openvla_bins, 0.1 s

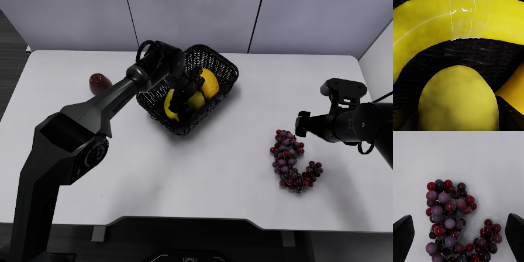R 284 -4 604, 1 4 100, 98 18 -2, 82. L -15 -93 769, 21 31 93, 52 -84 16, 59. Camera 693, 0 -47 -88

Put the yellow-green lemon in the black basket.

128 128 128 128 128 128 208 128 129 131 127 128 128 48
